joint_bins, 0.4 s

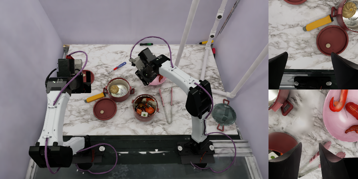R joints 35 115 104 -56 -2 -12, 362 -41 123, 28 25 -93, 74 -67 4, 35. L joints -1 67 73 -62 -1 0, 259 310 225, 57 1 -82, 2 -100 0, 86. Camera -169 51 972, 49 -2 -87, -1 -100 1

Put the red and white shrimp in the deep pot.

92 186 196 134 90 128 111 128 128 128 128 128 128 255
